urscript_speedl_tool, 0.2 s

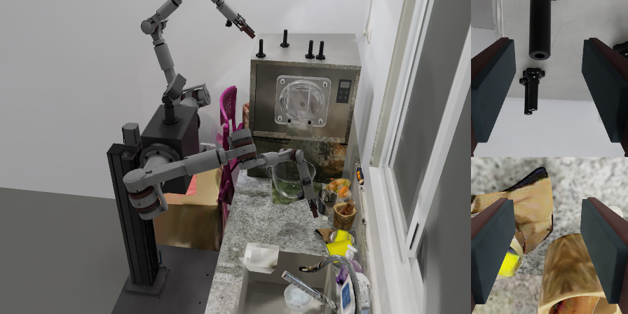R 350 1309 1485, 29 96 1, -4 0 100, 38. L 72 663 1942, 71 70 3, -4 0 100, 38. Base. Head 3 41. Camera 1631, 0 56 83, 100 0 0

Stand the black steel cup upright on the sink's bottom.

speedl(in_tool([-0.085, 0.188, -0.011, 0.08, -0.36, 0.28]), a=5) # right
rq_move(128) # right
speedl(in_tool([0.000, 0.000, 0.000, 0.00, 0.00, 0.00]), a=5) # left
rq_move(126) # left
set_base([0.000, 0.000, 0.00])
set_head([0.00, 0.00])
